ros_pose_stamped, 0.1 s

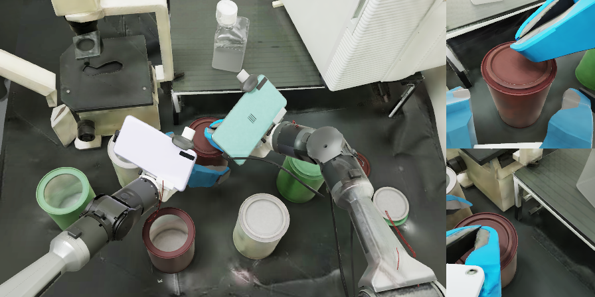R 464 -101 165, 56 55 -62, 71 -71 1, 0. L 429 -63 123, 62 -56 -55, -67 -74 0, 94. Camera 21 -6 923, 46 -13 -88, -15 -99 7
right_pose: {position: {x: 0.4639, y: -0.1012, z: 0.1648}, orientation: {x: -0.832, y: -0.346, z: -0.402, w: 0.163}}
right_gripper: {position: 0.0000}
left_pose: {position: {x: 0.4286, y: -0.0631, z: 0.1233}, orientation: {x: 0.821, y: -0.317, z: 0.443, w: 0.172}}
left_gripper: {position: 0.0940}

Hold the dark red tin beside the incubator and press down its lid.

right_pose: {position: {x: 0.4643, y: -0.1061, z: 0.1706}, orientation: {x: -0.833, y: -0.340, z: -0.407, w: 0.160}}
left_pose: {position: {x: 0.4484, y: -0.0781, z: 0.1119}, orientation: {x: 0.816, y: -0.314, z: 0.454, w: 0.172}}
